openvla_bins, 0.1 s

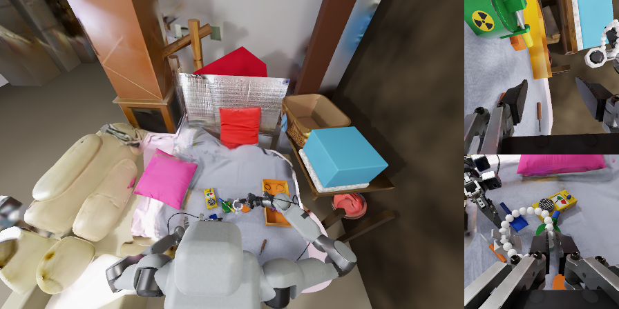R 53 317 1176, -75 17 64, 32 -75 57, 10. L -77 456 1215, 94 -16 31, 17 -56 -81, 58. Camera 1330, 2 -65 -76

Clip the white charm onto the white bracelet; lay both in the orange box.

143 120 118 130 132 130 0 128 128 128 128 128 128 153
